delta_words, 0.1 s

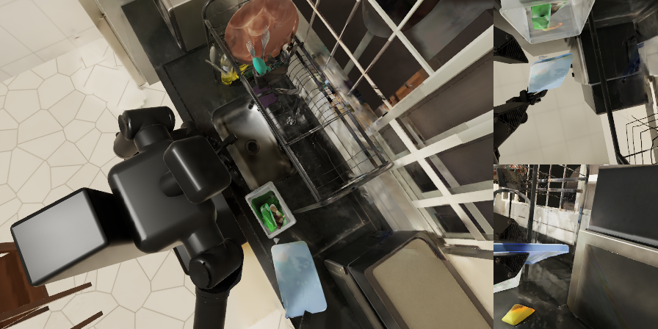R 226 1059 -324, 39 22 89, 9 96 -28, 11. L -21 1110 182, 66 -6 -74, -18 -98 -8, 50. Camera 1310, 0 97 24, 100 0 0

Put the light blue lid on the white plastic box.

R right 0 close 11 L left 40 down 4 away 69 tipnear 4 ccw 12 tipleft 5 open 1
